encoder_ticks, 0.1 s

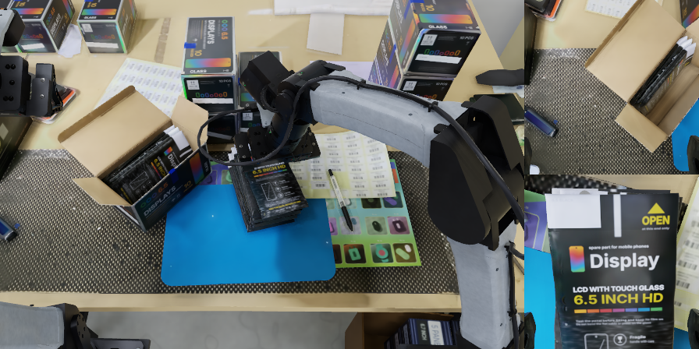R joints 43 120 101 -54 0 24, 348 12 93, 21 20 -96, 33 -94 -12, 98. L joints 13 76 98 -83 5 11, 273 358 313, 48 2 -88, 2 -100 -1, 98. Camera -129 24 731, 57 0 -82, 2 -100 1
2536,3417,3192,1438,2048,2322,98,2200,2916,3163,1099,2107,2169,98

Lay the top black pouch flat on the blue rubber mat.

2536,3424,3195,1429,2044,2322,98,2200,2916,3163,1099,2107,2169,98
